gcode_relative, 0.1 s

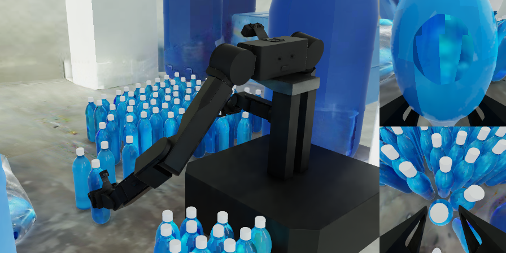R 504 -271 256, 73 -7 -68, -9 -100 0, 64. L 401 529 126, 98 0 -22, 0 -100 1, 69. Camera -976 1230 954, 71 -61 -34, -65 -76 0

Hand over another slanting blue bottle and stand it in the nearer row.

T1 G91 G1 X0.2 Y0.5 Z0.9 A0.0 B0.0 C0.0 S20.7
T2 G91 G1 X1.8 Y0.0 Z2.3 A0.1 B-0.6 C0.1 S96.3
